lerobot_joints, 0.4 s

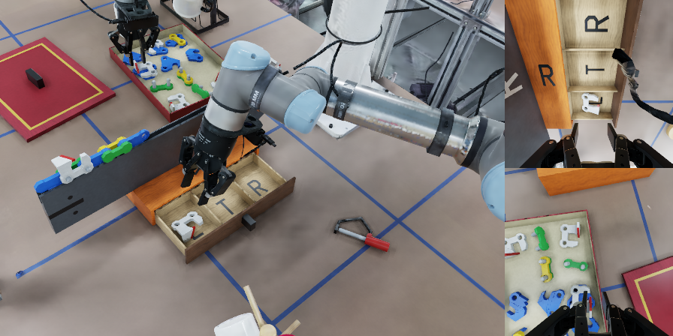R joints 40 -89 110 -67 116 -13, 405 -383 81, 7 8 -99, 97 -26 4, 30. L joints -35 -132 -88 -100 -92 113, 576 110 116, 41 0 -91, 0 100 0, 55. Camera 936 621 904, -47 -46 -75, -75 66 7
{"right_j1.pos": 40.1, "right_j2.pos": -89.2, "right_j3.pos": 110.2, "right_j4.pos": -67.1, "right_j5.pos": 115.9, "right_j6.pos": -13.1, "right_grip.pos": 34, "left_j1.pos": -34.9, "left_j2.pos": -132.1, "left_j3.pos": -88.3, "left_j4.pos": -99.9, "left_j5.pos": -91.6, "left_j6.pos": 113.4, "left_grip.pos": 63}

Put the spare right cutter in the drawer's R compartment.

{"right_j1.pos": 41.1, "right_j2.pos": -91.4, "right_j3.pos": 110.9, "right_j4.pos": -73.0, "right_j5.pos": 117.4, "right_j6.pos": -18.1, "right_grip.pos": 34, "left_j1.pos": -34.9, "left_j2.pos": -132.1, "left_j3.pos": -88.3, "left_j4.pos": -99.9, "left_j5.pos": -91.6, "left_j6.pos": 113.4, "left_grip.pos": 63}
